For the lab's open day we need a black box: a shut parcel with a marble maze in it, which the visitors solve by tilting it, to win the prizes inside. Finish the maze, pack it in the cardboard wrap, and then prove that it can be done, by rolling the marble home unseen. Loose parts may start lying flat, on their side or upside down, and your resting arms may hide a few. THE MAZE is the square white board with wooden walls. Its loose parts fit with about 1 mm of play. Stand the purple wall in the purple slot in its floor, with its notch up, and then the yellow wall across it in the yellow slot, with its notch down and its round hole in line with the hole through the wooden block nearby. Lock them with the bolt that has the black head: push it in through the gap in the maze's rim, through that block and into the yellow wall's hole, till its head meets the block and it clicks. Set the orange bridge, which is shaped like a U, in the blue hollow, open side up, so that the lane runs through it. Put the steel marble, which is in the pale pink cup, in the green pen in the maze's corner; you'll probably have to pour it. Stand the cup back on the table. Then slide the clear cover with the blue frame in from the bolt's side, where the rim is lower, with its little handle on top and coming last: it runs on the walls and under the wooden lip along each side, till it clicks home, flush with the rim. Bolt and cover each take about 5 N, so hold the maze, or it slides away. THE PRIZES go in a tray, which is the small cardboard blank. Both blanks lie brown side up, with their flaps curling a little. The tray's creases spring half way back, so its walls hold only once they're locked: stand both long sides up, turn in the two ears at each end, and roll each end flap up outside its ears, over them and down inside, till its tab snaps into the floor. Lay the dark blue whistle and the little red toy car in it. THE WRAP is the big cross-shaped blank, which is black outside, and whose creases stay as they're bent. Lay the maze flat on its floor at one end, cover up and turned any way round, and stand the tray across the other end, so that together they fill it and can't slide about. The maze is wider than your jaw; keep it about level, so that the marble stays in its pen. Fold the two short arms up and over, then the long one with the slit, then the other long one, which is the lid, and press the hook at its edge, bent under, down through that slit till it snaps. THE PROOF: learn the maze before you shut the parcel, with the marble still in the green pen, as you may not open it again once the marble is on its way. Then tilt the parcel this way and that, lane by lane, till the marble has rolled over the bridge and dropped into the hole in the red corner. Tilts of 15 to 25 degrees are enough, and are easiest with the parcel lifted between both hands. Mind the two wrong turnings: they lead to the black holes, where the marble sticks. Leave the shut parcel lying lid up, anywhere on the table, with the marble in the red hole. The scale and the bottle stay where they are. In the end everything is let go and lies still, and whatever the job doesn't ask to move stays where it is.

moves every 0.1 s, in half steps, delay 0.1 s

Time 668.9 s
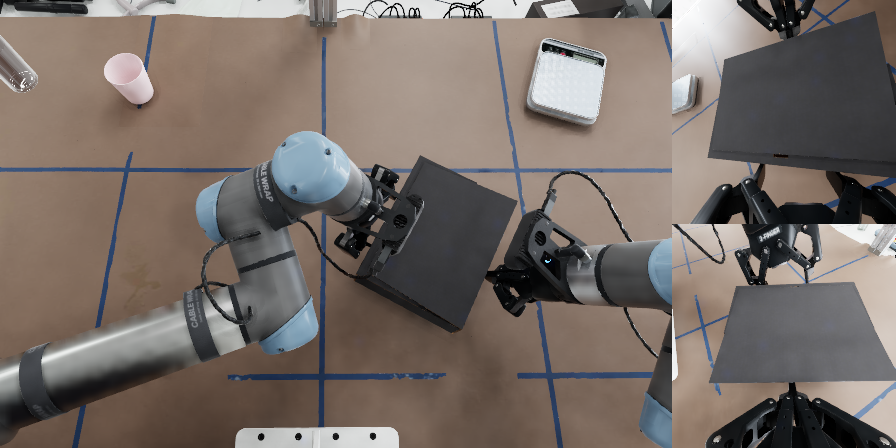C570 R560674296464591520549500587000 L517677320535593514454530417088

R476482505501492504500 L501488483
R476482505501494504500 L503488484499496498500
R476482505503494503500 L503488484
R478484505503494503500 L504490486
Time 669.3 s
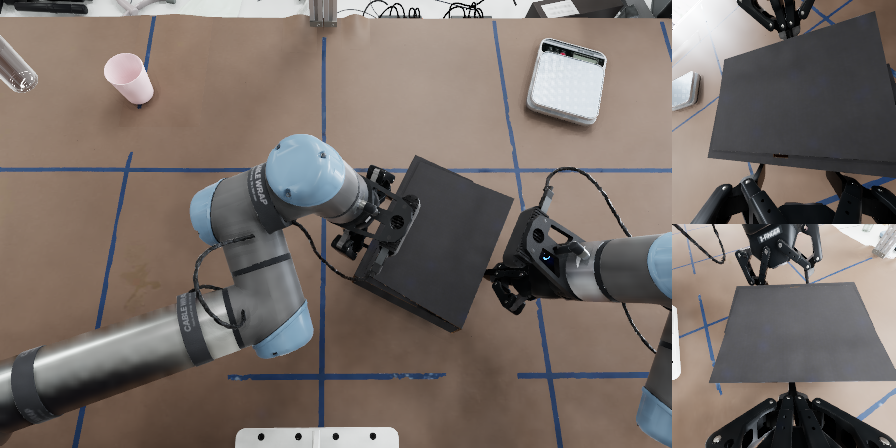C570 R559674296463591519546500589000 L516676319535592515456530416088

R478484505503494503500 L504490486
R478484505501494504500 L506490486499498498500
R478484505501496504500 L506490486
R478484505501496504500 L506490486499498498500
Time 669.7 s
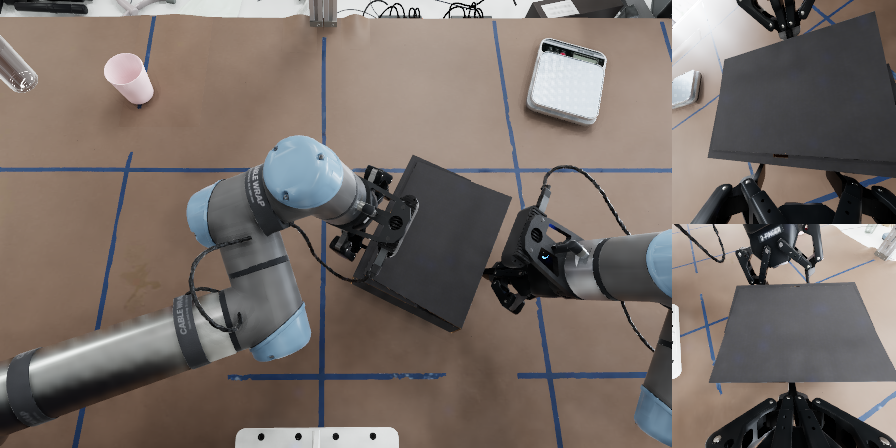C570 R558673296463591519545500589000 L515676319535593515457530415088

R479484507501496504500 L506490486499498496500
R479484507501496504500 L506490486
R479484507501494504500 L506490486499498496500
R478484505501494504500 L506490486
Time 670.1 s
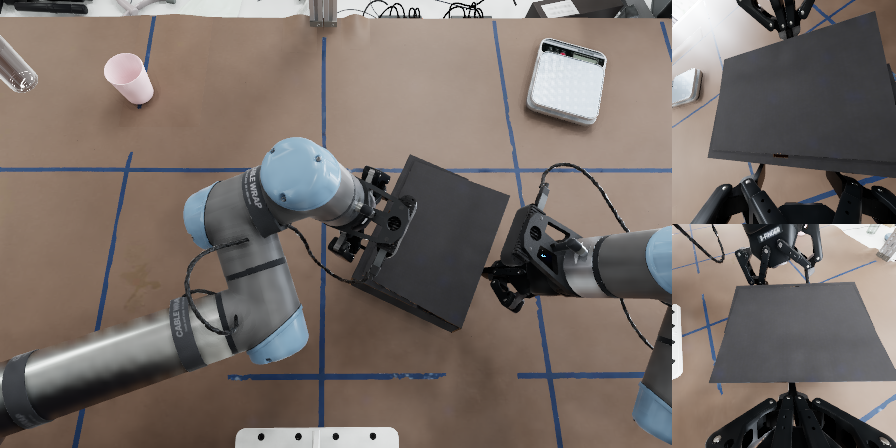C570 R558673297463591518544500590000 L514675318535593516458530414088

R478484505501494504500 L506490486499498498500
R480486504501496504500 L509492487
R482486503 L509492487
R482488503 L511494488
